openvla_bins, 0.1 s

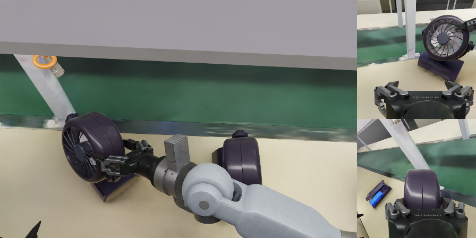R -164 64 1004, -74 -23 63, 67 -32 67, 79. L -351 209 981, 26 -50 82, 95 28 -14, 102. Camera 1151, 0 -36 -93

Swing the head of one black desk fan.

126 129 128 137 138 124 95 128 128 128 128 128 128 255
